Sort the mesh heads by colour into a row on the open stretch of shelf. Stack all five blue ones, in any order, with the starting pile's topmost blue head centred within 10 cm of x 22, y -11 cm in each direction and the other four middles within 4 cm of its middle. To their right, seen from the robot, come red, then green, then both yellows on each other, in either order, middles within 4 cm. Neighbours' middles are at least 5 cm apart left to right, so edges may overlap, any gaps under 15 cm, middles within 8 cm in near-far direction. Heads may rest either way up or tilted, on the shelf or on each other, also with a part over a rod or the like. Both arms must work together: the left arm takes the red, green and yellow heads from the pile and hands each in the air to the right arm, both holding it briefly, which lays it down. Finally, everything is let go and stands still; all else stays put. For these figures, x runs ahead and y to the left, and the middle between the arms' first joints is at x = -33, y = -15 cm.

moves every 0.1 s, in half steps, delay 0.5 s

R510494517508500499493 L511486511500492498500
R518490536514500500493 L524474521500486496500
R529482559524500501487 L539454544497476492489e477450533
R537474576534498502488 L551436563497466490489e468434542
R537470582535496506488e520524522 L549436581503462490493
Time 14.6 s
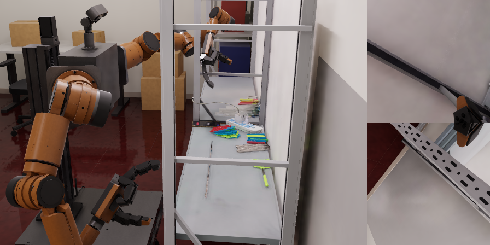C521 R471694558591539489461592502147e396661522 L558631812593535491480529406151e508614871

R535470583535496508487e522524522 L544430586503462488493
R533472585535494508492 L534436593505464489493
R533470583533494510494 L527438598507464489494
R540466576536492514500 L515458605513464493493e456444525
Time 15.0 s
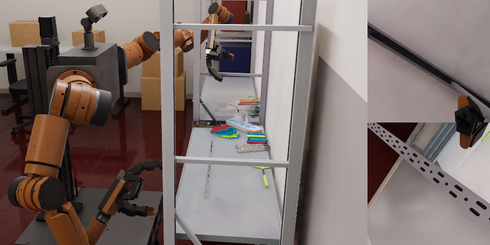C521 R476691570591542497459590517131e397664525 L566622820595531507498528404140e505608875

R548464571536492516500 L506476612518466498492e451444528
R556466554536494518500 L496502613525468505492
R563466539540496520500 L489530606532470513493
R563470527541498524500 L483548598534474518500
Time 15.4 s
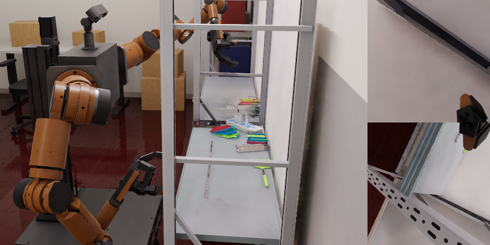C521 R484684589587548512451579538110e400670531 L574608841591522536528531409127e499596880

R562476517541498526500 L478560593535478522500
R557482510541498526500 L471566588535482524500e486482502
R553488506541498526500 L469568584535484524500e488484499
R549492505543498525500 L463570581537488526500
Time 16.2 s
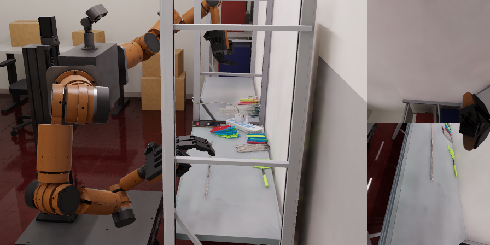C521 R510674604565556551429521567111e403678542 L568622886565509575546574451111e490585884

R543502523539490526500 L439570569530504531500
R544502533539486526500 L431570568528506531500
R545506541537482528500 L429568564524508532500
R546506553529480529500 L422568563519508530500
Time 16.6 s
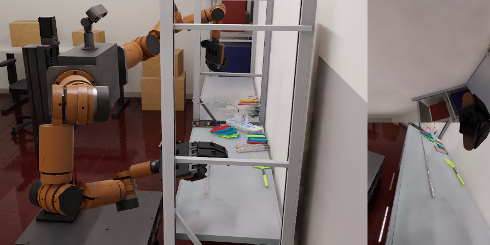C521 R521674606551548571426483565111e404681547 L557638903561502579529593475111e489585884

R547506565523478528500 L418570559515508529500
R540504576509478525500 L415574552511510527500
R537506582492476523500 L414580544507514527500
R527508578478478519500 L420590527498518522500
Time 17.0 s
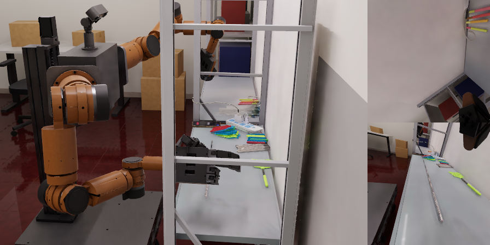C521 R531676613532534588427449546111e410684552 L543653918564501576504600495111e486585885

R518510569463480512500 L427602510492520517500
R512510557458482507500 L437606491487520511500
R507510544456486503500 L447610474483520506500
R501510532454490501500 L451608461478520502500
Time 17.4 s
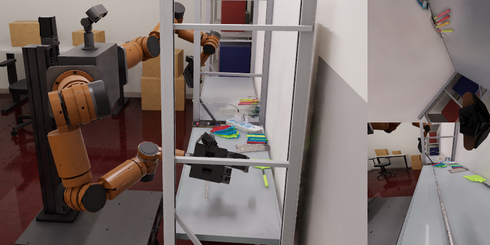C521 R540680629509534594434431531111e425685559 L525670929570509571483599505111e484584886

R499508526454492499500 L453604453476520501500
R496506523453494497500 L463598442473518495500
R496506517451496495500 L474594430469518491500
R494502515451496493500 L481586422469518489500
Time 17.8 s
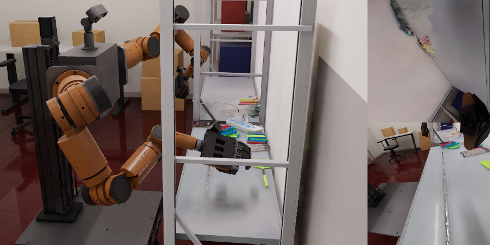C521 R542684641493563577434439544111e443681567 L511694927580521557476597498111e483586886

R489498513453498491500 L487580417469518489500
R482492516455500491500 L490572409464518488500
R476486521455500491500 L490564405464516486500
R478484520465500492500e525472544 L487552401464514488500
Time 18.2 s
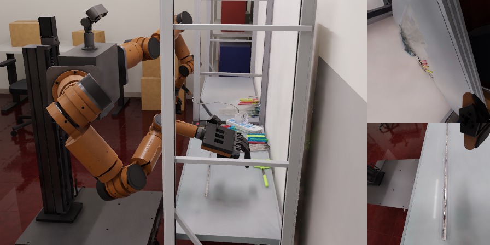C521 R541687645492590543431464562111e455676578 L504719912589527536480595478111e485591887

R482484518477500494500e523474530 L487544395462514488500
R493490509489500495500 L488534393462512486500
R498498504 L486526389460510488500
L486514389460508488500
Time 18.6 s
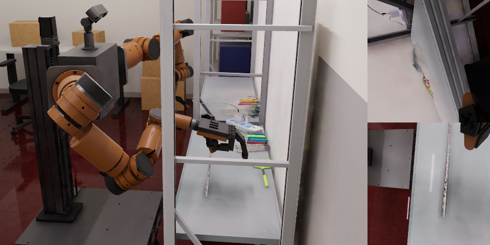C521 R537686647497599511429490570111e459672587 L503733894595525519485589458111e486597887

Re515488494 L486504391460506488500
Re519486494 L486496387460506488500
R502496498 L486488387459502488500
L484480391459500490500
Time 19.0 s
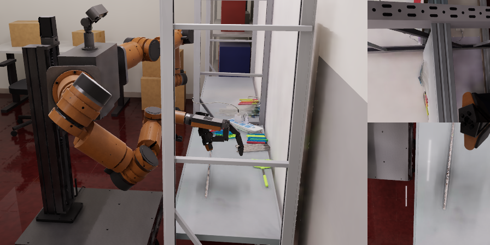C521 R535684650501600502429499571111e463668592 L501741865599516501489571431111e487606888

L480474394459500492500
L480468394457496495500e501552492
Re517486494 L481462395457494495500e501556488
Re517486494 L483456395455492497500
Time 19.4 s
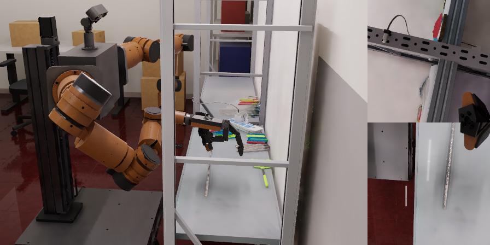C521 R535684650501600501429500571111e464668592 L498739843600507495492550414111e486614888

L481454401454488499500
L490446405454484499500
L496442410454482501500
L524438421456480499500
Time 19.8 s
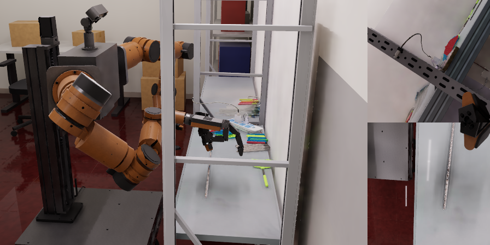C521 R535684650500600502429499571111e464667591 L495732819600499496497519402111e485625888

L547434431457478495500
L562434443459474494500
Re512488497 L571438454459472496500
Re512488497 L578450463458466499500
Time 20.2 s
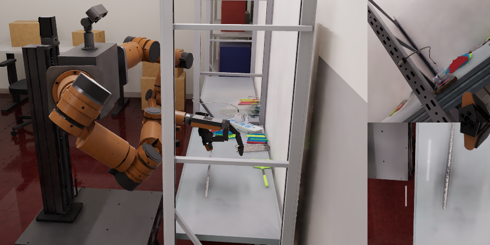C521 R535684650501600502429499571111e466666591 L494718796599500511511479403111e481640885

L584460473458462503500
L580468477456462507500e490562449
L578472479455460511500e490562441
L568478480455460513500
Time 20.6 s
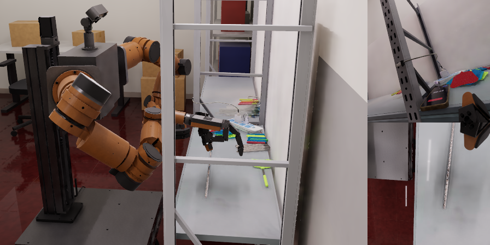C521 R535684650500600502429499571111e466665591 L506705785596502528526452416111e479650880

L557484486453462513500
L551488490453460515500
L550490497453458515500
L548492499453458513500
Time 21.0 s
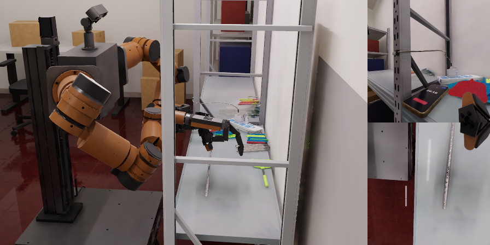C521 R535684650501600502429499571111e467665590 L524698780582521552551431449111e475664870

L546494501453458515500
L541494504451458513500
L539496506451456513500
Re508492499 L522498502475476507500
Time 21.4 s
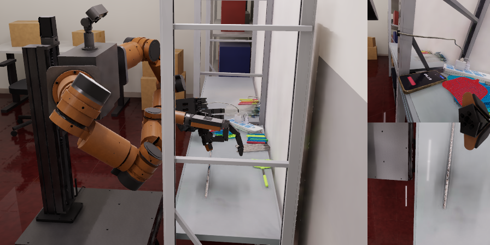C521 R535684650501600502429499571111e468664590 L538695779556555562569428501111e469677852

Re508492499 L504498498496496500500
Le492504497
hold
hold
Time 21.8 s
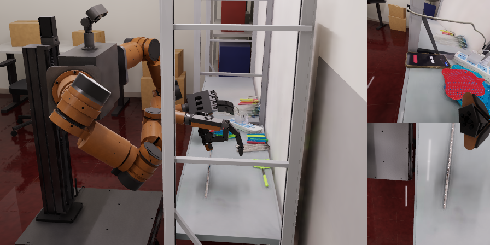C521 R535684650501600502429499571111e468664590 L546694780532578553569442544111e465683838

L512500503477480507500
R500502500498500502500 L527500505455460511500
L526500501451456511500
L522500498451458511500
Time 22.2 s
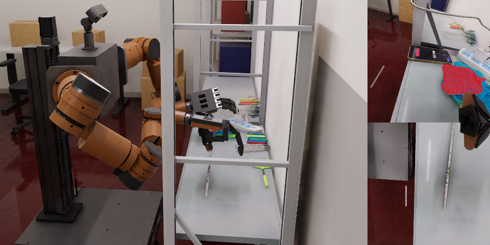C521 R535684650501600502429499571111e468663590 L547694780531580552568443546111e464684830

L515500492453462511500
L511502489455464511500
L505500489467474510500
L501500490479484506500
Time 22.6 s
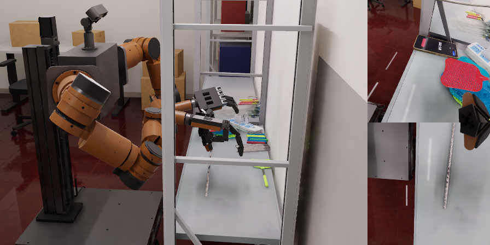C521 R535684650500600501429499571111e469663590 L551695781515593534557464574111e464684818

L500502496490492501500
Le506498503
Le507500505
hold
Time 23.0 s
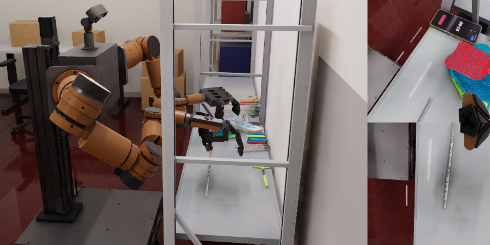C521 R535684650500600501429499571111e469663590 L554695778501600502535497594111e465680801

hold
hold
hold
hold
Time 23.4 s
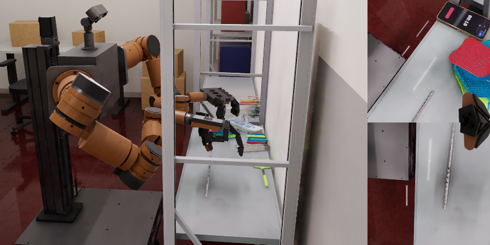C521 R535684650500600501429499571111e469663590 L553695778501600500533500594111e466679798

L493504509507504509520
L486508516516508516520
L477514527525514523505
L468520538534518533500e511506529
L466524540536518534500e511504529
L466524540538520534500
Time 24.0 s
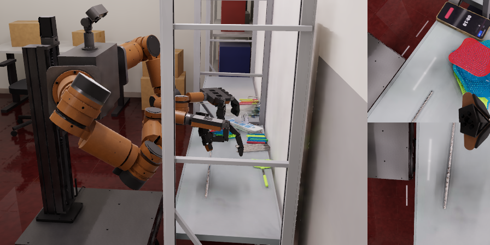C521 R535684650500600501429499571111e469663590 L553695779497600503535498594126e466679799

L471540533525514523500
L479554526513506513500
L486540518509502507500
L495524507
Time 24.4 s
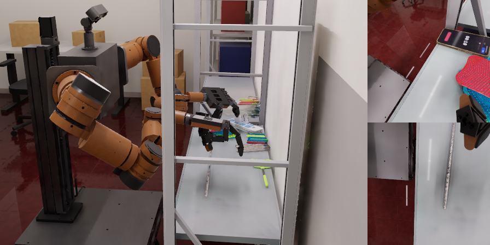C521 R535684650500600501429499571111e469663590 L545700788474591533550484585131e466681805

L498512504
hold
L502500500502504498500
L502498498504506496500
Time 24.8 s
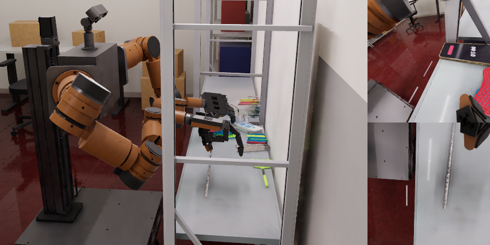C521 R535684650500600501429499571111e469663590 L541709792467584543556480580131e465683808

L502500500502504498493
L502500500502504498493
L500500500502504498483
L500500500500502500484e507498509
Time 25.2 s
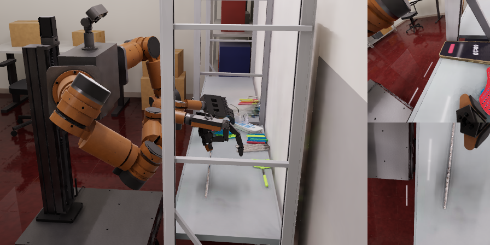C521 R535684650500600501429499571111e469663590 L541710793469584545557479579131e464683810

Le509498505
hold
hold
hold
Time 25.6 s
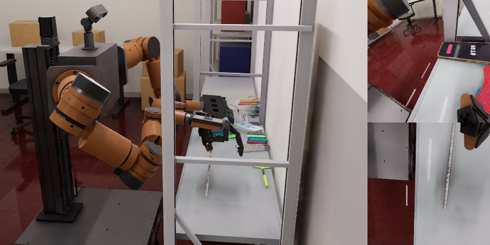C521 R535684650500600501429499571111e469663590 L541710793471584546559477578111e464683811

hold
hold
hold
L500490500
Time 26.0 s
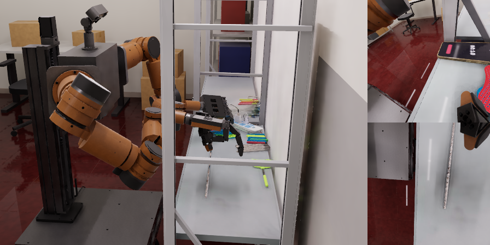C521 R535684650500600501429499571111e469663590 L541710793471584546559478578109e464683812

L500480500
L502474498
L502468498
L500482500
hold
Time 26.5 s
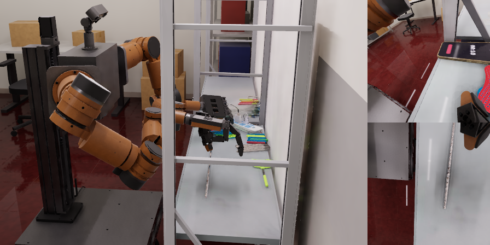C521 R535684650500600501429499571111e469663590 L541709793471584546559478578108e465683812

hold
hold
L499478490500504496500
L500458482499506494500
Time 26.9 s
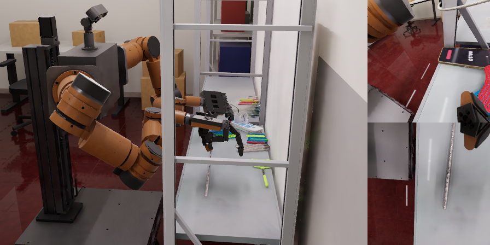C521 R535684650500600501429499571111e469663590 L541704793471584546559478578108e466683811

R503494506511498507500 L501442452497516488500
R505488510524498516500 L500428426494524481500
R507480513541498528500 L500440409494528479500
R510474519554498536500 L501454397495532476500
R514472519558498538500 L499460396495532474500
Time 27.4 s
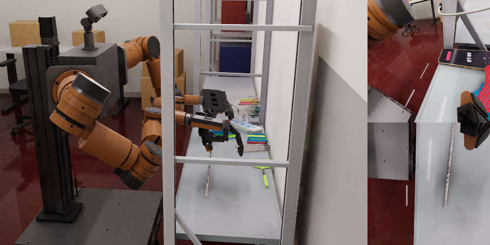C521 R535684650500600501429499571111e469663590 L541699791474584547560476576108e466682810

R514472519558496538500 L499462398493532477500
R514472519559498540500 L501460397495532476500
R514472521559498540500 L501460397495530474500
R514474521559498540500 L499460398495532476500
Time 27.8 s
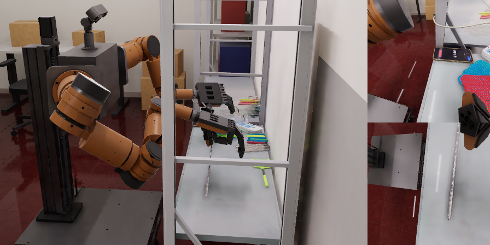C521 R536680654475590536433457561111e470663585 L541685768503589545572467561108e467681807

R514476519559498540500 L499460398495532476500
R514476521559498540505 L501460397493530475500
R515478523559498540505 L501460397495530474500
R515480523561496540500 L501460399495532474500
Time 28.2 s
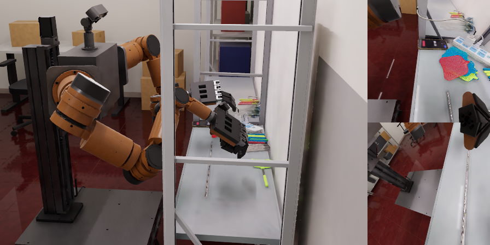C521 R539675659453559565449421534111e471663580 L542677748527588538577456546108e469679806

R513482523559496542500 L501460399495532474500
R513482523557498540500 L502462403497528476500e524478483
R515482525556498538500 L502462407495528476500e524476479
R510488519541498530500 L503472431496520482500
